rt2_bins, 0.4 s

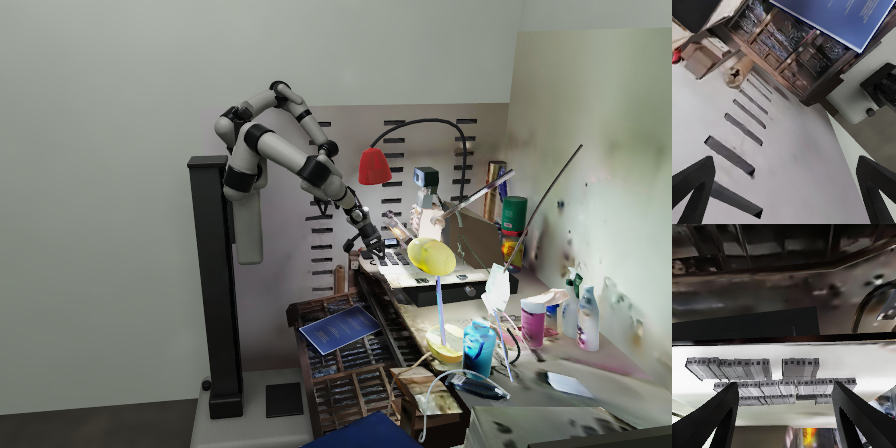R 455 -89 135, 50 -3 -87, 6 100 0, 59. L 307 176 225, 1 1 -100, -71 -70 -1, 89. Camera 27 -1746 872, 15 93 -34, 99 -16 0

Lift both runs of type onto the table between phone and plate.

0 127 116 126 128 128 128 0 128 128 128 128 128 128 2
